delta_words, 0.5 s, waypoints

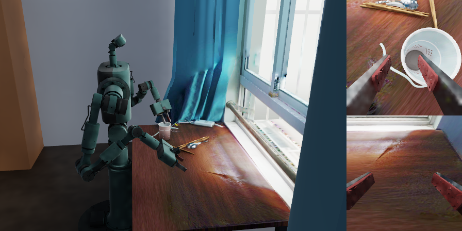R 45 749 1362, 76 64 9, 11 1 -99, 86. L -44 776 2014, 39 86 -33, -66 1 -76, 38. Camera 889, 0 34 94, 100 0 0

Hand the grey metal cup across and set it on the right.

R tipaway 0 L right 10 down 28 near 8 tipleft 1 close 9
